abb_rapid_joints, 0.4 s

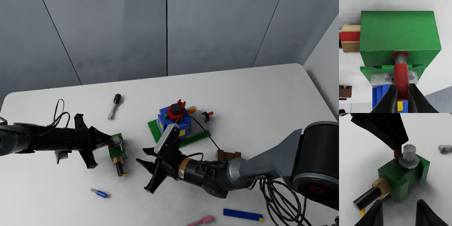R joints 55 120 -44 1 -45 -2, 279 82 96, 53 74 -42, 81 -58 1, 28. L joints 7 111 -50 -72 48 -39, 349 188 86, 23 -68 -70, 96 27 6, 12. Camera 10 48 710, 55 -8 -83, -14 -99 0
T_ROB_R: MoveAbsJ [54.9,120.4,-44.4,1.4,-45.3,-2.2], vmax, fine, tool0;
T_ROB_R: g_MoveTo 28.2;
T_ROB_L: MoveAbsJ [6.8,111.4,-50.2,-72.1,48.0,-39.4], vmax, fine, tool0;
T_ROB_L: g_MoveTo 11.8;

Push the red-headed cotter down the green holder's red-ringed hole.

T_ROB_R: g_MoveTo 28.9;
T_ROB_L: MoveAbsJ [6.5,112.8,-50.0,-71.5,46.3,-39.1], vmax, fine, tool0;
T_ROB_L: g_MoveTo 9.0;
